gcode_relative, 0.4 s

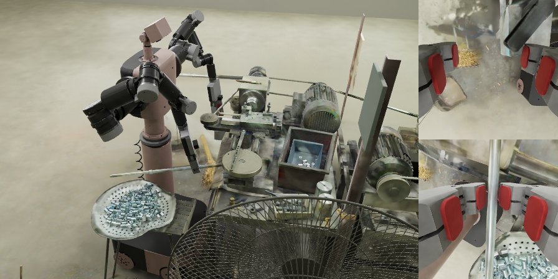R 271 -102 129, 16 16 -97, 48 -88 -7, 25. L 138 613 -20, 18 -5 -98, 4 -100 6, 106. Camera 851 -1469 1318, -29 77 -56, 94 35 0

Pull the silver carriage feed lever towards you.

T1 G91 G1 X-6.8 Y12.6 Z-0.7 A0.8 B0.8 C-2.5 S28.2
T2 G91 G1 X-0.5 Y1.2 Z0.6 A-0.1 B0.1 C-0.2 S105.7
